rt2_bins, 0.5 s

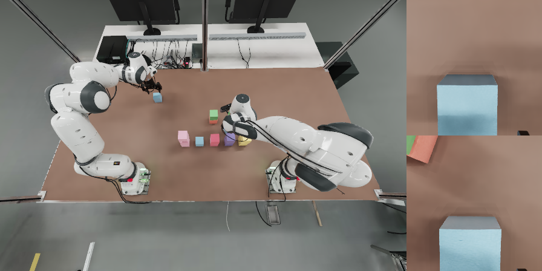R 318 -176 97, 0 2 -100, 41 -91 -1, 85. L 630 430 101, 0 -1 -100, 9 -100 1, 86. Camera -110 30 1031, 36 0 -93, -1 -100 0

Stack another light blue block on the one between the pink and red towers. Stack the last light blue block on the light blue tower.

0 129 129 89 129 129 127 12 129 128 88 128 128 128 13
